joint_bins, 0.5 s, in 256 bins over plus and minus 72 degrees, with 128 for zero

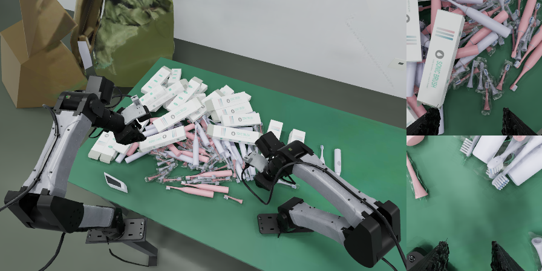R joints 29 56 43 -69 -4 -20, 131 -226 109, 7 12 -99, 74 -67 -3, 35. L joints -9 77 86 -80 26 51, 253 197 274, 22 -48 -85, -91 -42 1, 50. Camera -173 4 884, 56 -2 -83, -4 -100 0

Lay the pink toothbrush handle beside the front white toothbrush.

162 164 142 151 126 111 96 128 128 128 128 128 128 136
